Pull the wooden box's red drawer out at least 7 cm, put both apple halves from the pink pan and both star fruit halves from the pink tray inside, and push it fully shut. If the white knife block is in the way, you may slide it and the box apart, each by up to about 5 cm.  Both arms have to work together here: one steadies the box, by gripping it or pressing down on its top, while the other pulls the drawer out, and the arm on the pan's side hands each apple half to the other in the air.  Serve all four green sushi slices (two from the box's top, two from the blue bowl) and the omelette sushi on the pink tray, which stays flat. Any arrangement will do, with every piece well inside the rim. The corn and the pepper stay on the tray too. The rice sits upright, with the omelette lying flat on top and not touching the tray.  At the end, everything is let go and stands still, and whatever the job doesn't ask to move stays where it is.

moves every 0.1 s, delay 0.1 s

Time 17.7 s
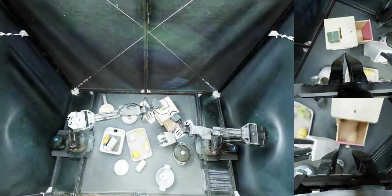C564 R555779327477594527576500565034 L516769352548584524544501410000

R468491519499491498526 L458492498497496503540
R465492520499490498515 L457494498497496503540
R475494515499494500500 L471496498498497502527
R475494515499494500500 L471496498498497503514
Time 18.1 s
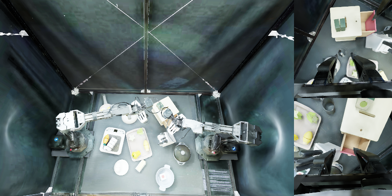C564 R545777333477594523568499573059 L503766351544586524547500412043

R470493516499492500500 L466497497498497503505
R465492520499491499500 L459496498497496504500
R476494515499494500500 L471497499498497503500
R475494515499494499500 L471500501498497503500
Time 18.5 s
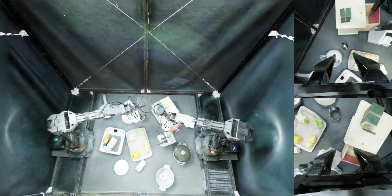C564 R535775339476595520558498581059 L490764351540588523550500414057

R470492517498492499500 L466504501497497503500
R465491521498491499500 L461504502497497504500
R476492515499494500500 L473503503498498503500
R477495510499494500500 L473508504498498504500
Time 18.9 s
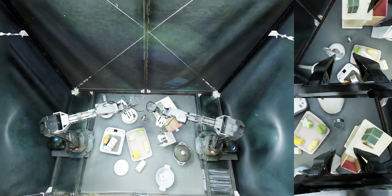C564 R525774344476596516550498587059 L480764351537590523553499415057

R473496507499491500500 L469513506497498504500
R469496507499490500500 L463515509497497505500
R471500501499490500500 L463518512497496505500
R474503493499490500500 L464520514497496505500
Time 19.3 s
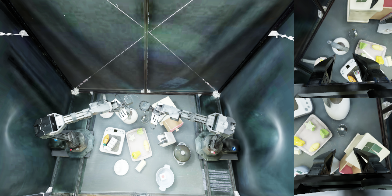C564 R515775347476596512538498592060 L467767354533592522556499417057

R474505486499489500500 L465522515497497505500
R481501487499492500500 L476516510497498503500
R484504482499492500500 L477516509497497503500
R484508477499491500500 L473519511497498504500
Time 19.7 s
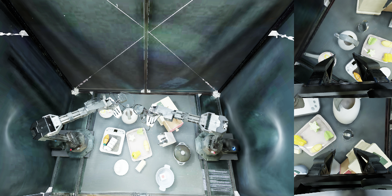C564 R508778344477597508528499596059 L456772358528594520559500419057

R480512470499489500500 L467522514497497505500
R484506477499492501500 L477516511497497503500
R487504480499493501500 L477516510497497503500
R487505482499494501500 L473520510497498503500
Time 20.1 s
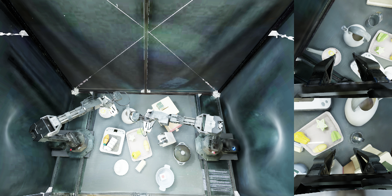C564 R503784335479598504517499599060 L447777362524595519562500421057

R486505481499493501500 L469521513497497504500
R488502483499494502500 L477516510497497503500
R491499488500496502500 L481515507497498503500
R492496492 L483515505496498503500
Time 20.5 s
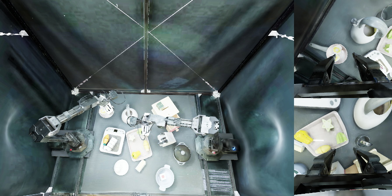C564 R500788330480598502510500600060 L438781366521596518564501423057

R493496494500498502500 L484515506497498503500
R494495494 L486515505497499503500
R495494495 L489514503497499503500
R495493495500499502500 L492513502496499502500
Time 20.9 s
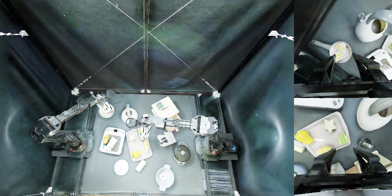C564 R499789328480598501507500600060 L432783369519597518565501424057

R496493497 L493512501496499502500
R496492498 L493512501497499502500
R497492498 L492512501497500502500
R498492499 L493512501497500502500
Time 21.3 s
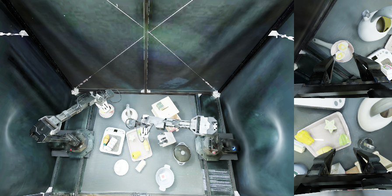C564 R498790328480598501507500600060 L430785370518597517566501425057

R497491499 L494511501497500502500
R498492499 L497510499497500502500
R498493499 L499509499497500502500
R498494499 L499509498497500501500
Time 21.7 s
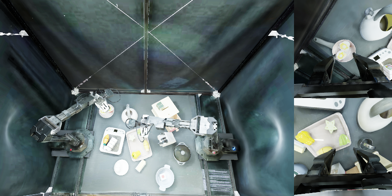C564 R498789328479598501507500600060 L428785371517597517566501425057

R499495500 L500508498497500501500
R500497499 L499508498497500501500
R500498499 L500506499
L499503500
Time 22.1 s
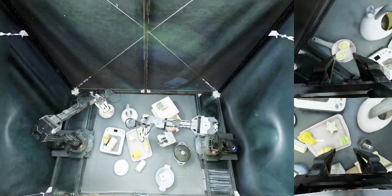C564 R497788327478598501507500600060 L428787370517597515566500425057

L500502499
hold
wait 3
R502501500500497500500 L501502500500502500500
R504503501500495500500 L501503501500504500500
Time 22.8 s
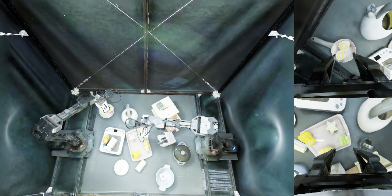C564 R497788327478598501506500600060 L428788370516598514566500425057

R504506502500490500500 L502506503500507500500
R504511504499487499500 L503510505500509500500
R503517506499485498500 L504514506501510500500
R502523508499485498500 L505517506501510500500
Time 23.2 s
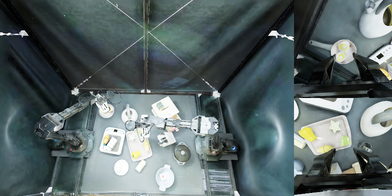C564 R497787327476597498491499600060 L429791371517598512558500419057

R502530507499488498500 L505521505501508500500
R501530505499492498500 L504521503500505499500
R503528504499495497500 L502517501
R503526502499498497500 L501513501
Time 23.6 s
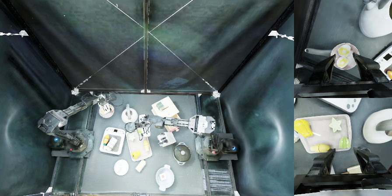C564 R496793328476597495476499597060 L430797372519598511550500413057

R504523502 L501510501
R504522502 L501508501
R505521501499500497500 L501507500
R506521501499500497500 L500507500
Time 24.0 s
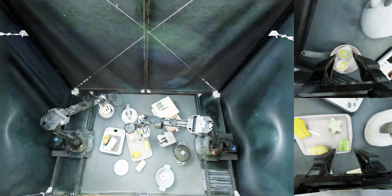C564 R494797328476597495474499597060 L431801373519598510550499413057

R505521501499500497500 L502506501
R505520501499500497500 L503506501
R505519501499501496500 L502505501
R506516500499501497500 L502502501
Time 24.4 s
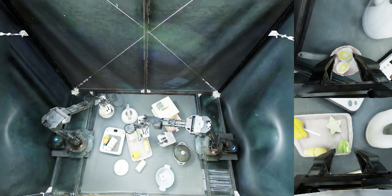C564 R494800329476597495474499597060 L431803373519598510550499413057

R506513500499500497500 L502500501
R506511501 L502499501
R506510501499501497500 L502498501
R506510501499501497500 L502498501
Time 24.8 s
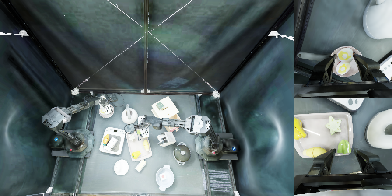C564 R494801329476597495474499597060 L431804373519598510550499413057

R505509501 L502498501
R504507501 L502498501
R503504501 L501499501
R502502501 L501499501
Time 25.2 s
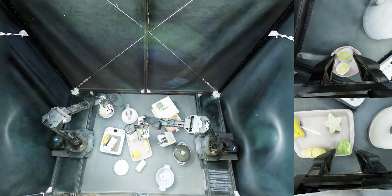C564 R495803328478597494474500597060 L431804373519598510550499413057

hold
L501499501
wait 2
L500499500500504500500
L500500499500506500500
L499499499500510500500
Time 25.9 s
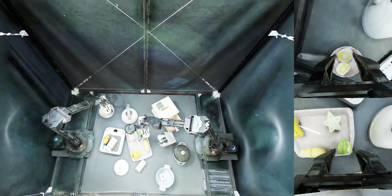C564 R495803329479598494474500597060 L431804373519598510548499412057

L498499499500514500500
L497499499499515500500
L496499501499515500500
L497499501499511500500
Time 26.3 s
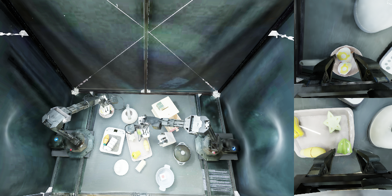C564 R495803329479598494474500597060 L432803372521598506529499404057

L497501500499508500500
L498501501499504500500
L498501501
L498501501
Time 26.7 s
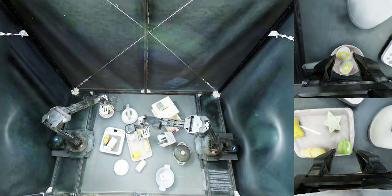C564 R495803329479598494474500597060 L431803372522598503518499402057

L498501502
L498501502
L498501501
hold
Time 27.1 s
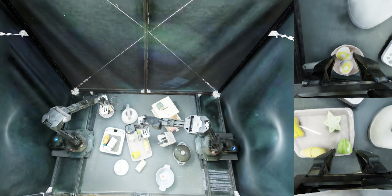C564 R495803329479598494474500597060 L431803372522598503518499402057

hold
hold
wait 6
R500500500500500500460 L500500500500500500460
R501501500500500500460 L500500500500500500460
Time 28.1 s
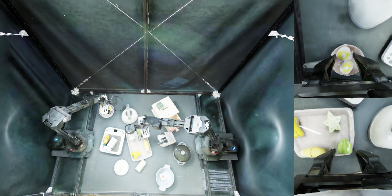C564 R495803329479598494475500597054 L431803372522598503519498402054

R500500500500500500460 L500500500500500500460
R500499499500500500460 L500500500500500500460
R500499499500500500460 L500500500500500500460
R500500499500500500460
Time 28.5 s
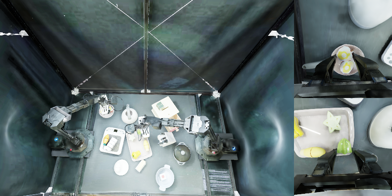C564 R495803329479598494475500597046 L431803372522598503519498402052

R500494499 L499495500
R501489500 L498491499
R502475500500502500490 L499478500501498499490
R502462501500504501490 L500467500503498497490
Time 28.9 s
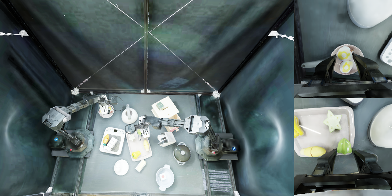C564 R496803329480598494474501597046 L431803372521598501519497402052

R504445502501509502490 L508456498504496494490
R505435502501513504490 L514452495505495492490
R513433502502517504490 L528451492506493490490
R520434499502519504490 L539452488507493488490
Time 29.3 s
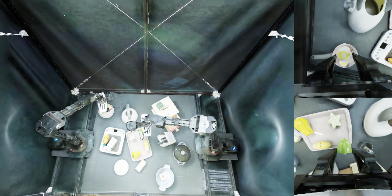C564 R500791328482598495484502599046 L432791372526596506525499403052

R525444497502517503490 L542461486507495488490
R529457495501514501490 L540469487507496489490
R528464494501513501490 L537474489506496491490
R518476494501508501490 L526481493505498494490
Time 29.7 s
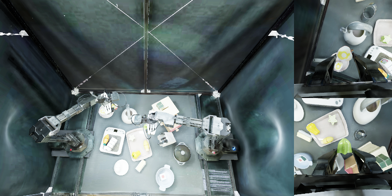C564 R509770328479598501509501600046 L446777367537591516536501407051

R519477494501508501490 L527482493505498493490
R524475494500510500490 L531480492505496492490
R528469494500512501490 L538478489506496491490
R518478495501508501490 L529483491505499494490
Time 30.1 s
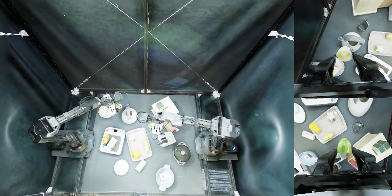C564 R516763327479598503520501598046 L453773365542588521541502409051

R518485498501508500490 L529483492506499493490
R523488500501510500490 L532482492506496492490
R527487501500512500490 L540481488506496491490
R529494508500514500490 L543482485506497491490
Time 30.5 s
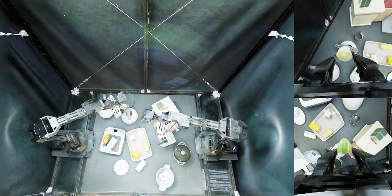C564 R524757326480598506533501595046 L463768363547584528547503412051

R530503515501514500490 L543484487507497492490
R529508518501515500490 L542484488507497492490
R528514520501514500490 L542487487507498492490
R527519521500514500490 L542488487507498491490
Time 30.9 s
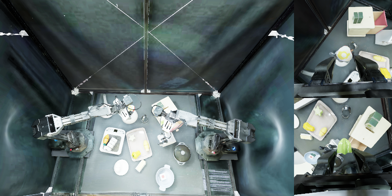C564 R536757329481598509550502587046 L479763358553576538556502417051

R527522523500514500490 L542490487507498492490
R518515517501510500490 L530492490506500494490
R517518515501511500490 L527493490506500495490
R518524516501512500490 L529494491505498494490
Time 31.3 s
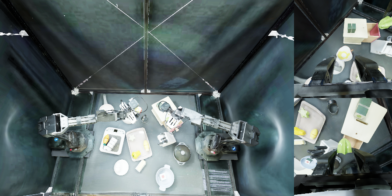C564 R544763336482598512562502579046 L489762355557570544560502420051

R518525517501513500490 L530494489505499495490
R517529514500515500490 L525495488505501496490
R516534509500516500490 L519495492505500496490
R512528507500513499490 L513495494504500497490
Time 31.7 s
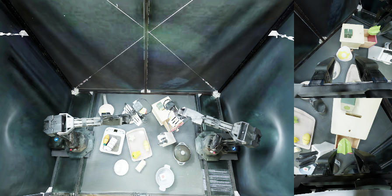C564 R551771340484598514573502568046 L498762353559565549563501423051

R506530504501511499490 L509495496503501499490
R502536502501511499490 L505496496
R501539501500508499490 L504495496
R500536500500504499490 L503495497
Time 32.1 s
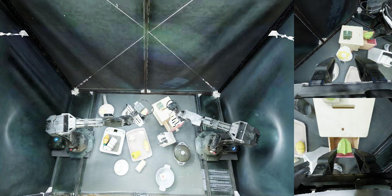C564 R554783342486598517585503553046 L500762352559563551565501424051

R499524499 L503495496502502499490
R499519500 L503495496
R499518501 L503496496
R495515504 L502496497
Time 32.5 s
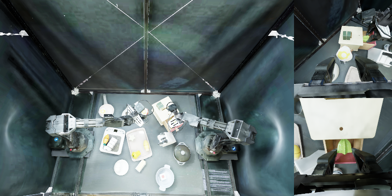C564 R554791342487597518586503550046 L501761352560562551564502423051

R493510507 L501497500
R493506508
R491502511
R491501512
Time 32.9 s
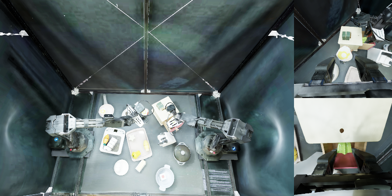C564 R553794343488598517586502550046 L501761351560562551564502423051

R490500512
R492499509
R492499508
R492499509
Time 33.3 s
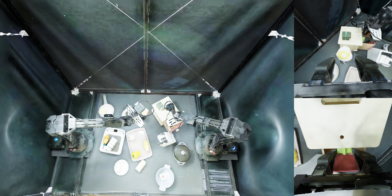C564 R552794346488598517586502550046 L501761351560561551563502423051

R493500507
R495500506
R495499504
R495499504
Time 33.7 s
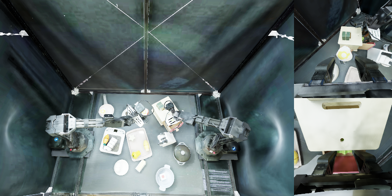C564 R551794347488598517586502550046 L501761351560561551563502423051

R496499504
R495499504
R497500503
R498500502
hold
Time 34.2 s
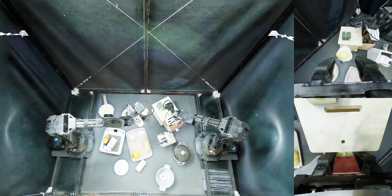C564 R550794347488598518586502551046 L501761351560561551563502423051

hold
hold
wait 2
R500499500500500500514
R500500500500500499507
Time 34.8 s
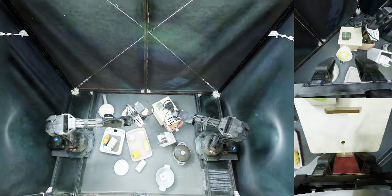C564 R550794348488598518586502551047 L501760351560561551563502423051

R500500499500500500505
hold
hold
hold
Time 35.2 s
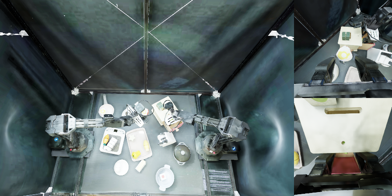C564 R550794348488598518586501551054 L501760351560561551563502423051

R501495499
R501489497
R502476495498500502500
R501465494497500504500
R492455496494499509500
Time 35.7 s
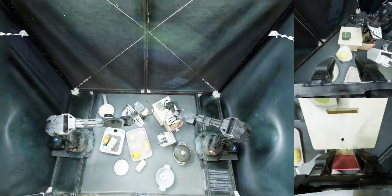C564 R551791347488598517586502551054 L501760351560561551563502423051

R485452499491498512500
R472454506488498516500
R463456510487498518500
R455460513486498519507
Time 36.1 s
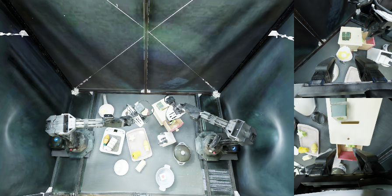C564 R544774347472596506582520554054 L501760351560561551563502423051

R452462514485498519507
R450463515484497519505
R449462516484497519500
R453468513485497519500
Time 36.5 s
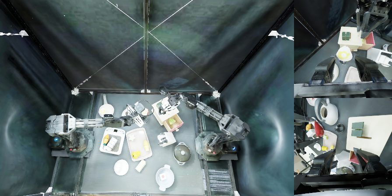C564 R530763352454589491574543551060 L501760351560561551563502423051

R456473509486496518500
R468481505490497514500
R470490500491498513500
R469497497491498513500
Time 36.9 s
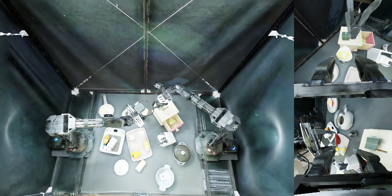C564 R516754356439576476562564546060 L501760351560561551563502423051

R478498497493498510500
R481501495496499508500
R482504493497499506500
R483506491497499505500
